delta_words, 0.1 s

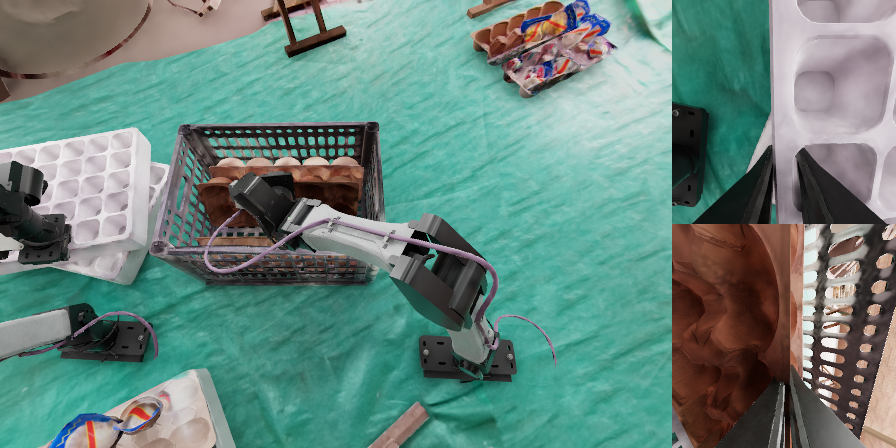R -149 635 375, -20 53 82, 2 -84 55, 3. L -625 677 220, -26 96 -5, -19 0 98, 21. Camera 788, -2 92 38, 100 2 0

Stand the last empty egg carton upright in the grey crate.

R right 4 down 11 away 6 tipright 1 close 3 L tipaway 0 close 7
